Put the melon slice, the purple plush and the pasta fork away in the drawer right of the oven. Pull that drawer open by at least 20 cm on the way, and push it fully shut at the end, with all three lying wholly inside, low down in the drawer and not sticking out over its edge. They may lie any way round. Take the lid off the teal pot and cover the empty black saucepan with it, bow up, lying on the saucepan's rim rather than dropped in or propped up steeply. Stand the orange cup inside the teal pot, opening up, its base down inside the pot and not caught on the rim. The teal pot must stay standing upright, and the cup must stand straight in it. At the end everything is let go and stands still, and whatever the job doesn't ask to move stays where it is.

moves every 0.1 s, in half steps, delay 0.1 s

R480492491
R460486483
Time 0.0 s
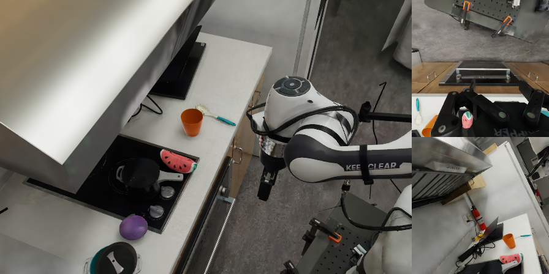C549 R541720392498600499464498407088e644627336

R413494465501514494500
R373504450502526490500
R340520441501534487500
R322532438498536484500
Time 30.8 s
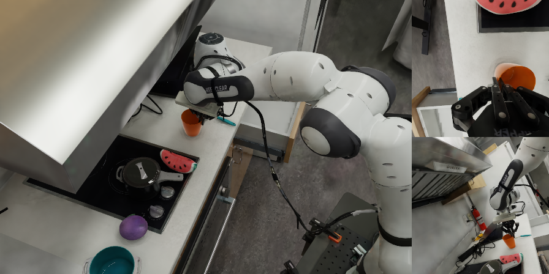C549 R497751479492600503408492539005e572645388

R500504504
R498504504
R498504504
R500504504
R501504503
R502504501
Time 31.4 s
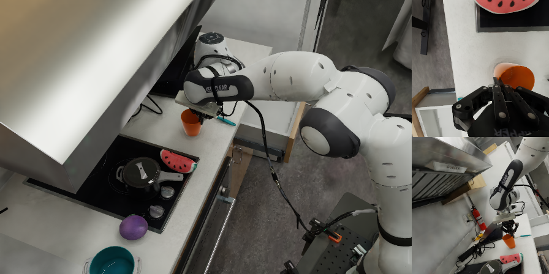C549 R497751479492600503408491539004e572645389

R502504501
R503504499
R503504499
R503504499
R503504499
R503504499
R503504499
R503504499
R503504499
R503504499
R503504499
R503504499
R503504499
R503504499
R503476499501498498497
R503448499501494498497
R502406496498482499497
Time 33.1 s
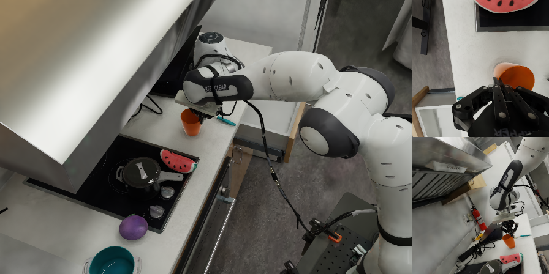C549 R497751480492600503408492539004e572645389

R502364496500472500497
R498352469499464502497
R496354438499460502497
R488390386499454502497
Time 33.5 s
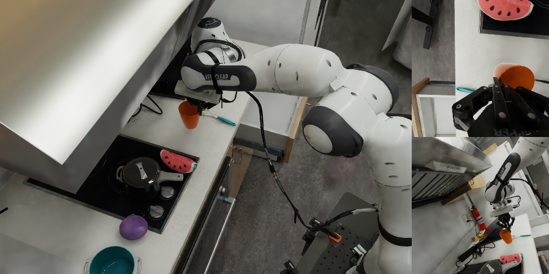C549 R496738479493600501404493526004e574643387

R481422346500450500497
R480454318500448500497
R483472299500448500497
R488478297500450500497
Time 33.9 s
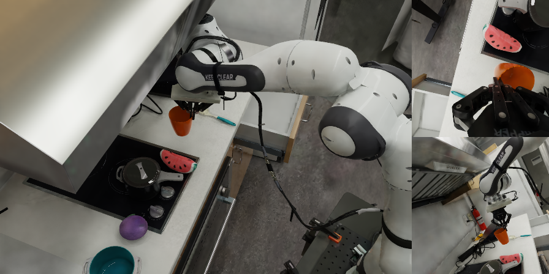C549 R489729460493600497400493502004e578636380

R492478303501450503497
R494478309502452505497
R495478311504452506497
R494480315504452506497
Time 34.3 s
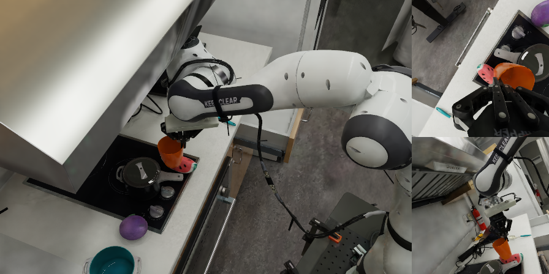C549 R483729431495600493403494478004e582631371

R491480316504452506497
R478482321504450506497
R465482327504450506497
R444484341504450506497
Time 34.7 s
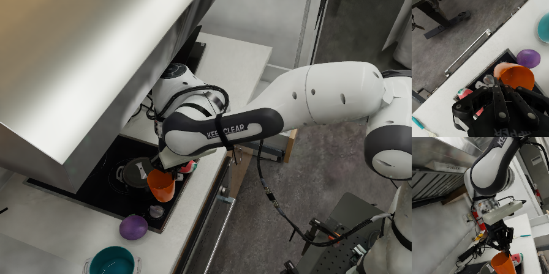C549 R478729403497599490411493455004e585628364

R425486353504450506497
R404486368504452506497
R386488380503452503497
R386490395504452502497
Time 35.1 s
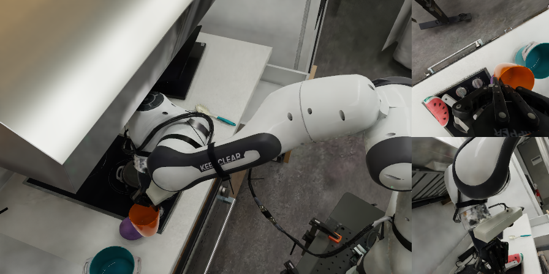C549 R467728379497599489425491434004e581629361

R390492406502452501497
R407490423502464501497
R422488434502474501497
R444484448504484502497
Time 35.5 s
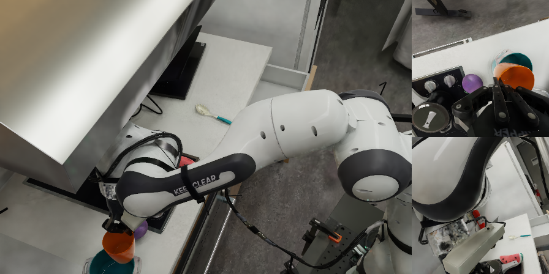C549 R452730364499599488441490420004e570636360

R459482454504490502497
R476478470504494502497
R488476482
R497476492
